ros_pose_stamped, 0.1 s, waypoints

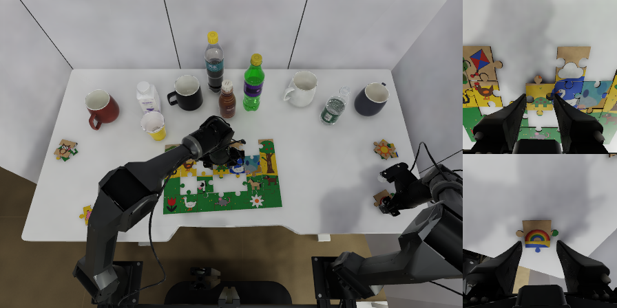R 191 -494 19, 0 0 -100, 44 -90 0, 63. L 321 18 19, -1 0 -100, 5 -100 0, 49. Camera 0 -8 850, 39 -1 -92, -1 -100 0
right_pose: {position: {x: 0.1908, y: -0.4935, z: 0.0189}, orientation: {x: 0.974, y: 0.228, z: -0.001, w: 0.001}}
right_gripper: {position: 0.0628}
left_pose: {position: {x: 0.3210, y: 0.0177, z: 0.0186}, orientation: {x: 1.000, y: 0.026, z: -0.006, w: 0.002}}
left_gripper: {position: 0.0485}

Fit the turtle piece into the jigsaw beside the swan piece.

right_pose: {position: {x: 0.1879, y: -0.4914, z: 0.0122}, orientation: {x: 0.973, y: 0.230, z: -0.005, w: -0.002}}
right_gripper: {position: 0.0630}
left_pose: {position: {x: 0.3210, y: 0.0177, z: 0.0185}, orientation: {x: 1.000, y: 0.031, z: -0.002, w: 0.005}}
left_gripper: {position: 0.0425}
